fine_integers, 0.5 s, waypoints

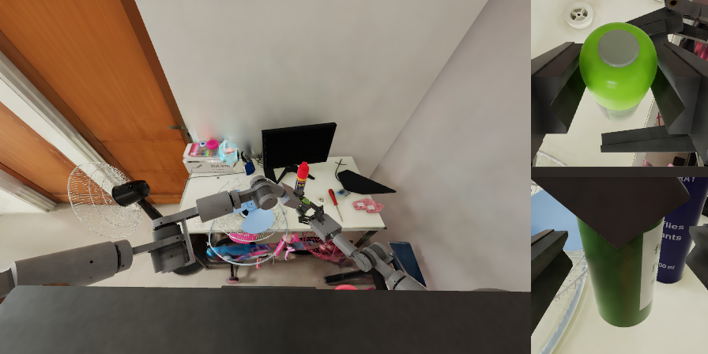R 575 -174 142, 84 43 -34, 46 -89 1, 65. L 568 -176 188, 24 -62 -75, -93 -37 0, 35. Base. Camera 106 2 929, 64 2 -76, 1 -100 -1
57478,-17448,14206,-23003,-5693,-16228,6521,56770,-17595,18812,21650,-14658,8146,3506,0,0,0

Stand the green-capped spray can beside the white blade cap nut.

57216,-17132,14111,-23020,-5662,-16190,0,56994,-17181,18458,21614,-14685,8145,0,0,0,-4
